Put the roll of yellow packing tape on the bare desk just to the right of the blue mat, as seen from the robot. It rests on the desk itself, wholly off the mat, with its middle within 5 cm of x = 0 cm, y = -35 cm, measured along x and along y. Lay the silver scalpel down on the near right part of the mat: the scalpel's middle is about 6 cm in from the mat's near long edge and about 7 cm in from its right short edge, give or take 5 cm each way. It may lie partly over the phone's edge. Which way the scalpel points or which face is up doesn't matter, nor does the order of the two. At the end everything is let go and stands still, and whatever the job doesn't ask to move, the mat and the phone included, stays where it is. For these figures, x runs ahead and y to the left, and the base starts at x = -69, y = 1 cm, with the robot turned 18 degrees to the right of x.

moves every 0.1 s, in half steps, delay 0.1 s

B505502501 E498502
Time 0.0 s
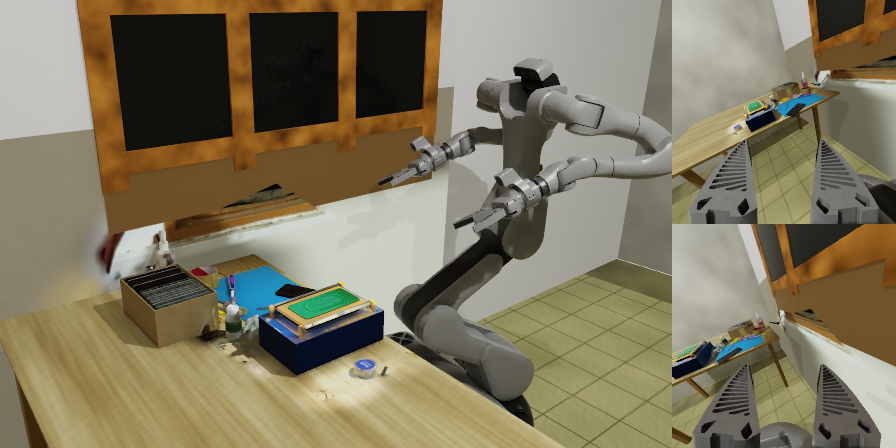C521 R543660782414536465474528592120e699624834 L592659664413537468477528593119e751611692 E500530

B509503505
B514505508
B518507508
B519508510
B520508510
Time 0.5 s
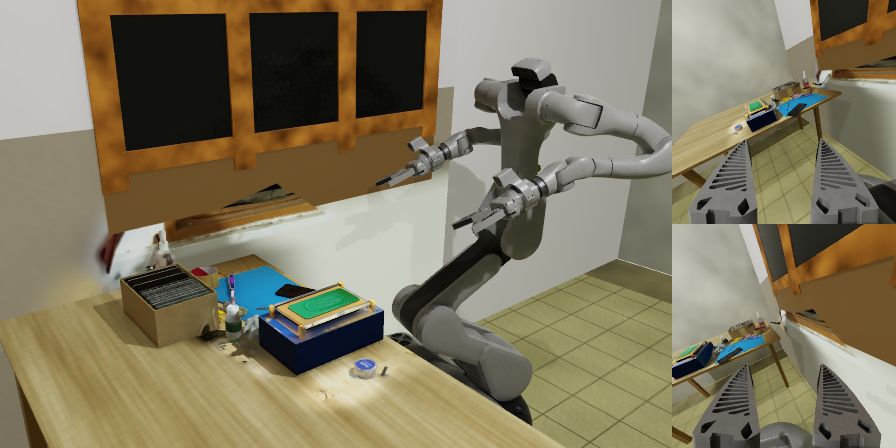C521 R541660779414536464473528592120e696624833 L591659663413537467476528593119e749611692 E500530

B520508510
B521508510
B521508510
B521508510
B521508510
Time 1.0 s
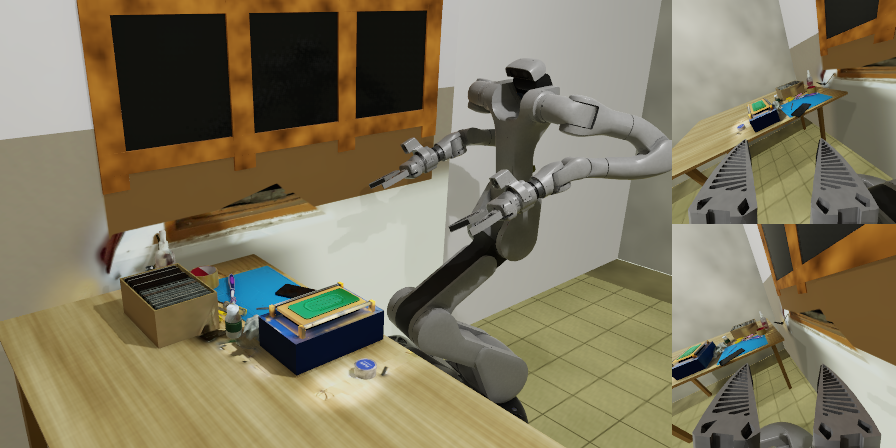C521 R535660774415536461470528591120e689624831 L588659658414537464474528592119e746611692 E500530

B521508510
B521508510
B520508510
B520508510
B520508510
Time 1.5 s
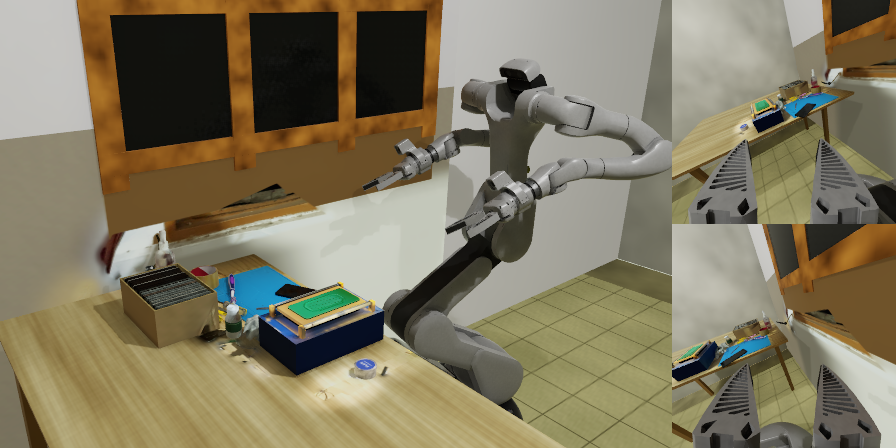C521 R529660768416536459468528591120e681624830 L585659654415537462471528592119e742611692 E500530

B520508510
B521508510
B521508510
B521508510
B521508510
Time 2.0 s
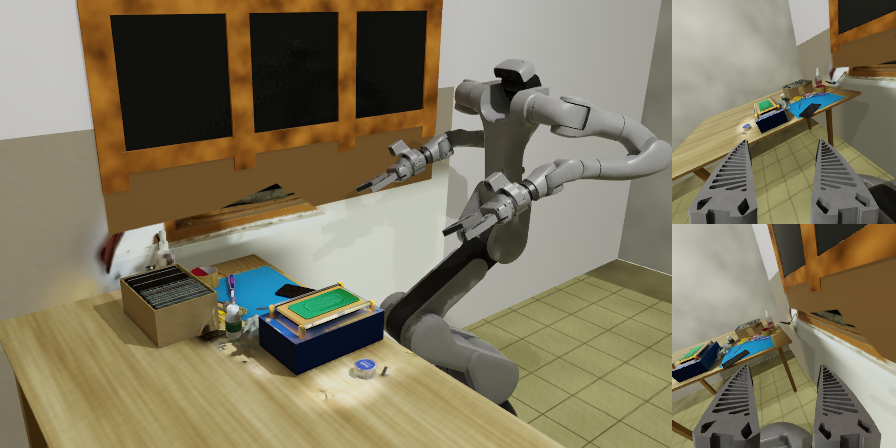C521 R524660762417536457466528590120e674624827 L582659649416537460469528591119e738611691 E500530

B521508510
B521508510
B521508509
B521508510
B520507510
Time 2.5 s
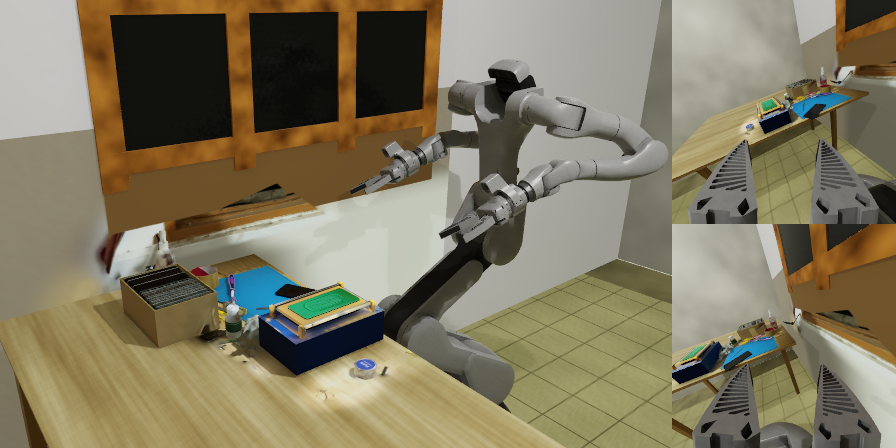C521 R518660756418536455463528589120e667624825 L580659645417537458467528590119e734611690 E500530

B520507510
B520507510
B520508510
B521508510
B521508510
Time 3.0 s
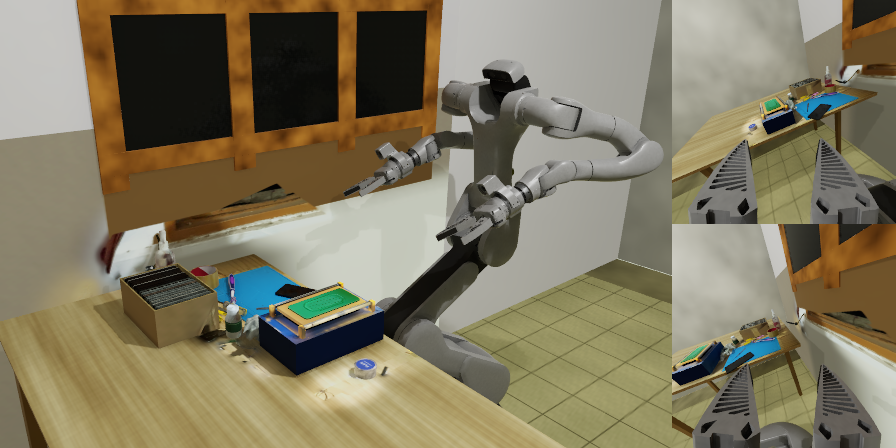C521 R513660750420536453461528588120e660624823 L577659640418537456464528589119e731611690 E500530

B521508510
B521508510
B521508510
B521508510
B521508510
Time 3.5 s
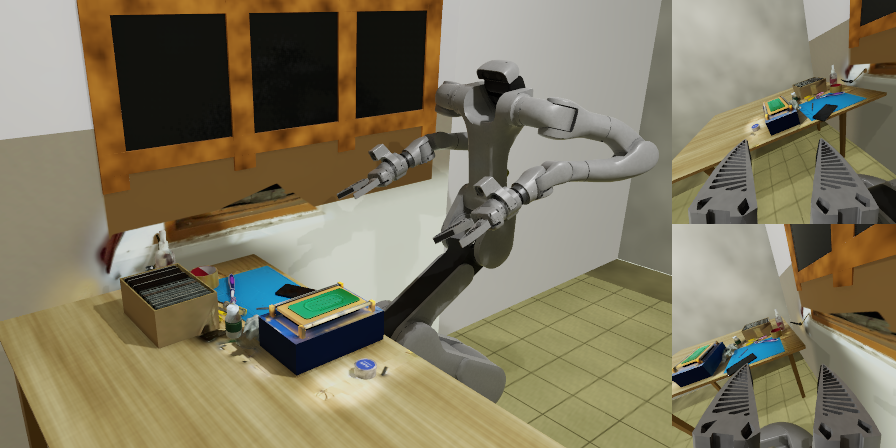C521 R508660743421536451459528587120e653624820 L575659636419537454462528588119e727611689 E500530

B521508510
B521508510
B521508510
B520508510
B520507509
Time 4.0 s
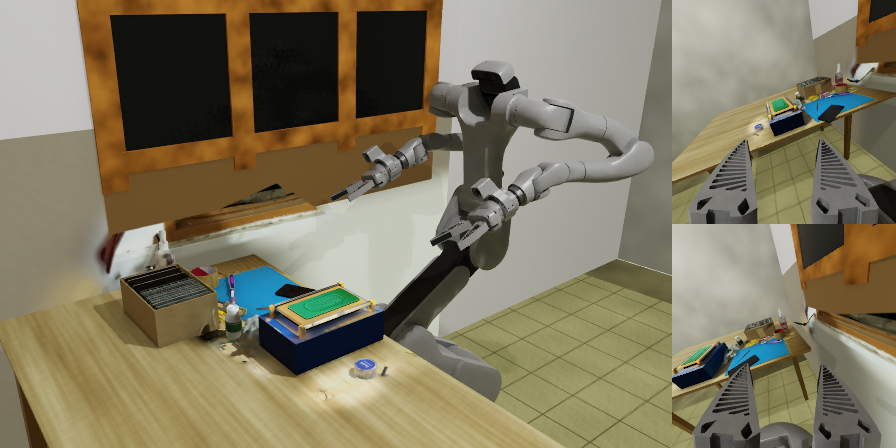C521 R503660736422536449457528586120e646624817 L573659631421537452460528587119e723611688 E500530

B520507510
B521507510
B521508510
B521508510
B521508510
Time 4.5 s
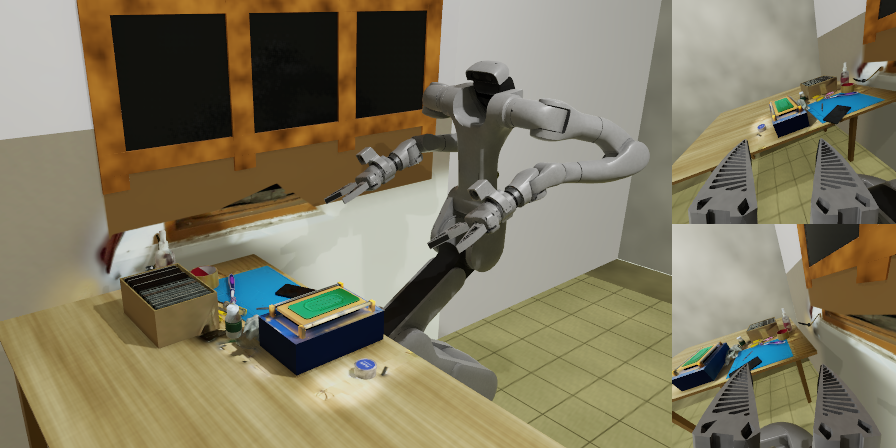C521 R498660730423536447454528585120e639624814 L571659626422537450457528586119e720611687 E500530

B521508510
B521508510
B521508510
B521508510
B521507510
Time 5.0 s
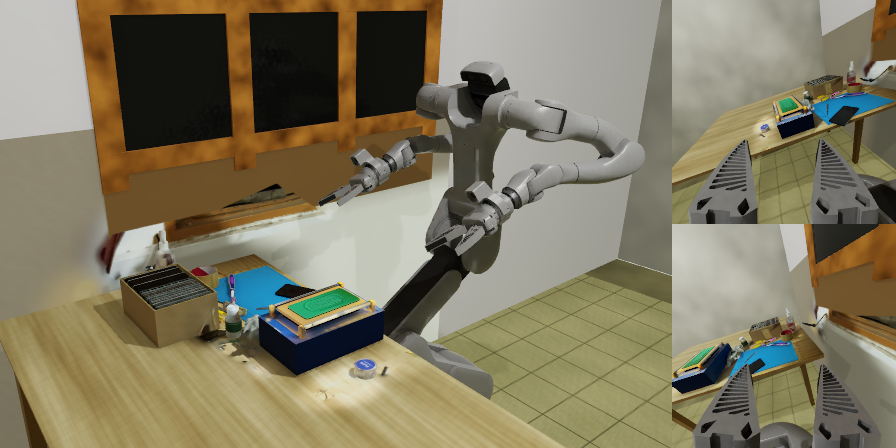C521 R493660723425536445452528583120e632624811 L569659621423537448455528585119e716611686 E500530

B521507510
B521507510
B520508510
B520508510
B520508510
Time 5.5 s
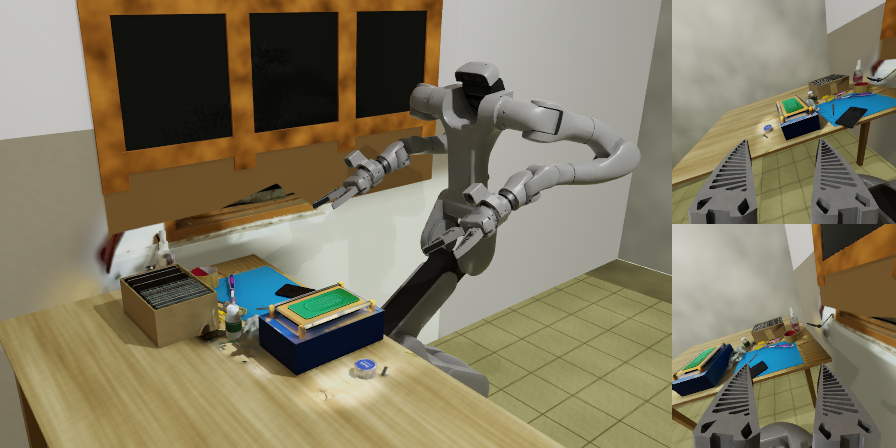C521 R489660716426536443450528582120e625624808 L567659616425537446453528584119e713611685 E500530

B521508510
B521508510
B521507509
B521507509
B521507510
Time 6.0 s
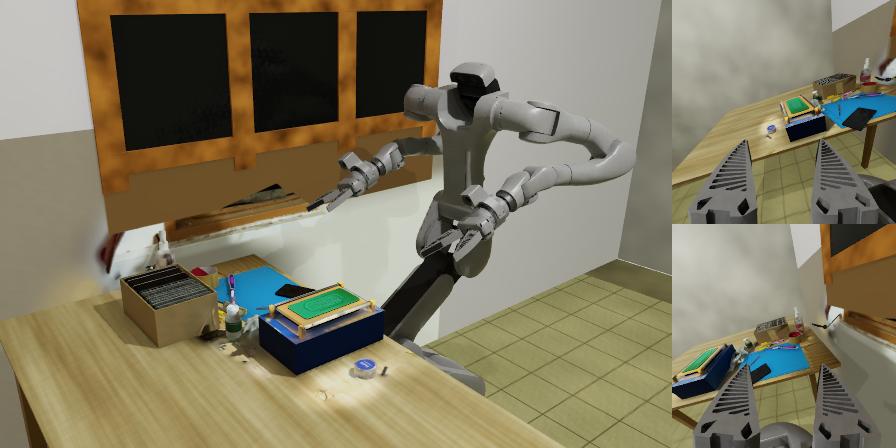C521 R485660709428536441448528581120e619624804 L565659611426537444451528583119e709611684 E500530

B521508510
B521508510
B516506507
B511504504
B507503502
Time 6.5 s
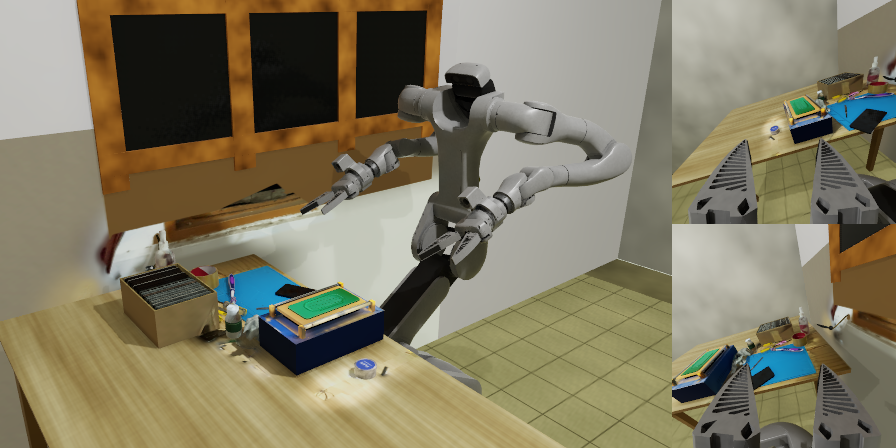C521 R481660703429536439446528580120e613624801 L563659607427537442449528581119e706611683 E500530

hold
hold
hold
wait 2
R496504489507490504495
R494508476512482508495
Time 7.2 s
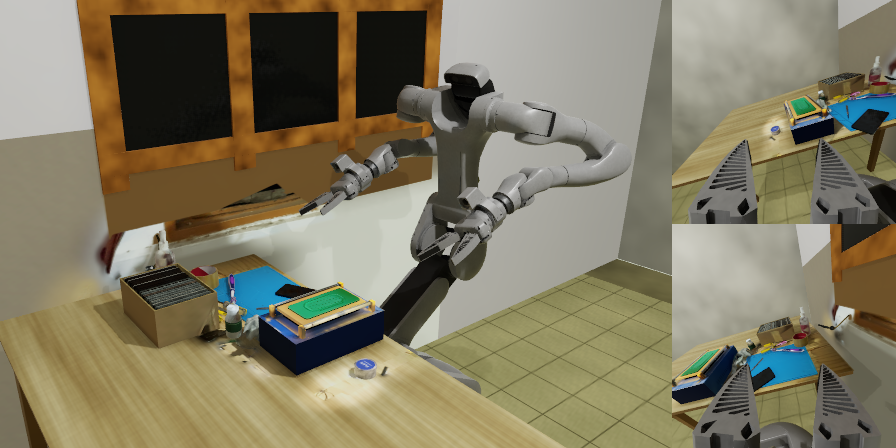C521 R480661702430537439445527579118e610625800 L563659606427537442449528581119e705611682 E500530

R494510461515472510493
R492512457519468511495
R491512455521466513492
R489512454521464513495e378542535
R489512454521466513493e371530534
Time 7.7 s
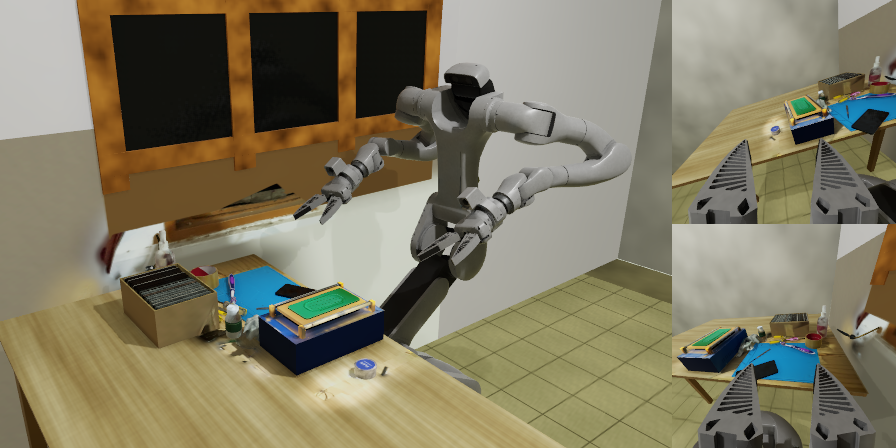C521 R478664694442541429426509566104e591636806 L563659606427537442449528581119e705611682 E500530

R489512454522466514495
R491512455522464514492
R487510457522466514495
R485510459521466515492
R485510459520466514495
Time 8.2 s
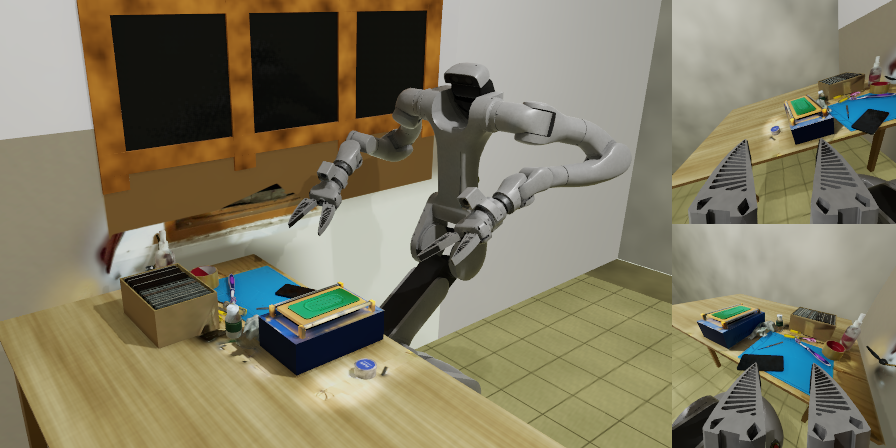C521 R476668683460550423409490541090e560639812 L563659606427537442449528581119e705611682 E500530

R481510460521466515492
R481510460524466515495
R480510462523468517492
R479508463523468517495
R479506461523466517492
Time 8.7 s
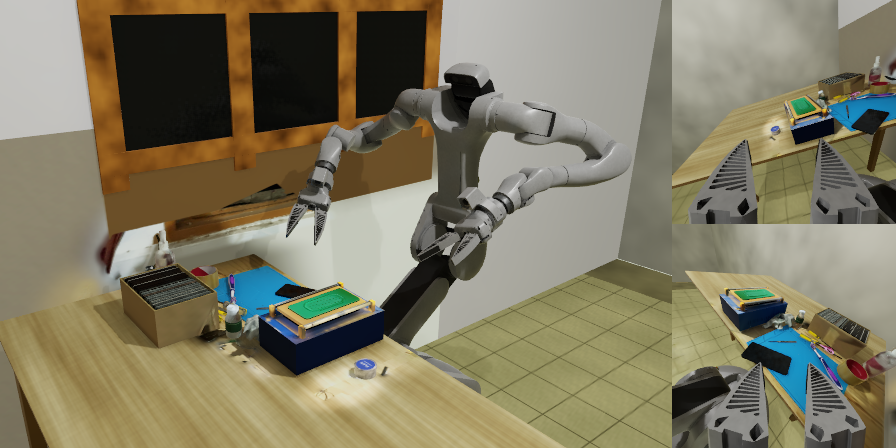C521 R475672674477561424404475510076e531632810 L563659606427537442449528581119e705611682 E500530

R474502459521466518495
R471500460520468517493
R470496458520468517495
R467488456518468518492e418470435
R454472453517466523495e437514420
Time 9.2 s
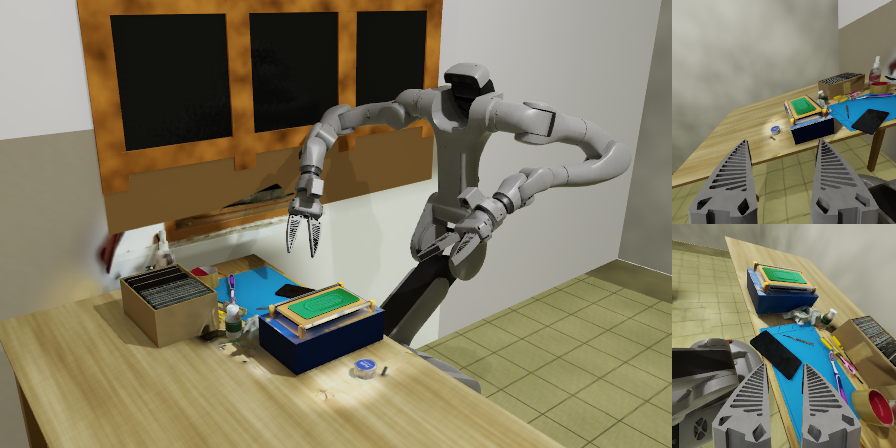C521 R475680666493575434408469475062e506617800 L563659606427537442449528581119e705611682 E500530

R456466441516466521492
R460466436514468520495
R461466435511470518492
R470476440513468516495
R474484444515466516492
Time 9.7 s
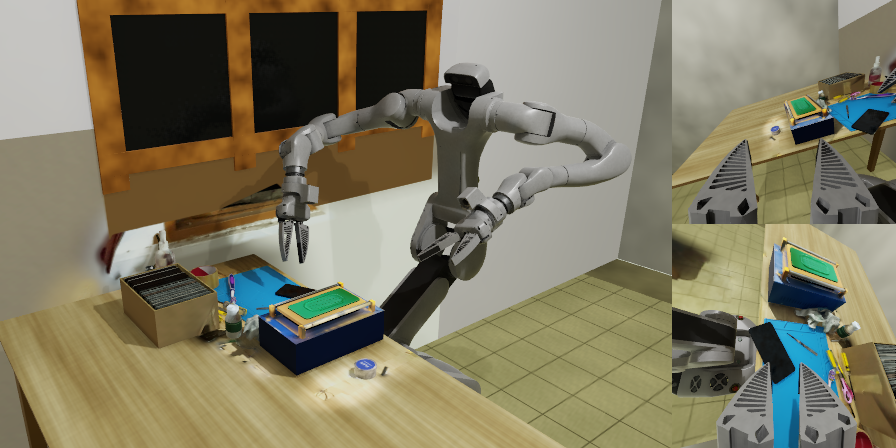C521 R469682657500585448425465443048e494622780 L563659606427537442449528581119e705611682 E500530

R477486446515466516495
R479488445515468516493
R479494448517468514500
R483494449517466514492e469458410
R484496452518466516494e472448413
